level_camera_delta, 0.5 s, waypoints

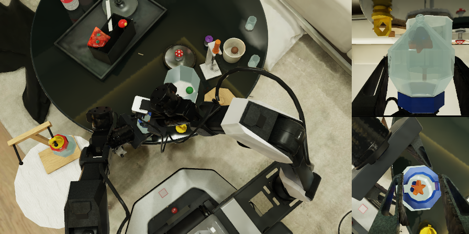R -94 836 250, -70 70 16, 22 0 98, 35. L -95 896 248, 65 57 50, -61 0 79, 66. Camera 992, 0 96 29, 100 0 0

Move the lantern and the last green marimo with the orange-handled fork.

R518469513503514503510 L500500500500500500486
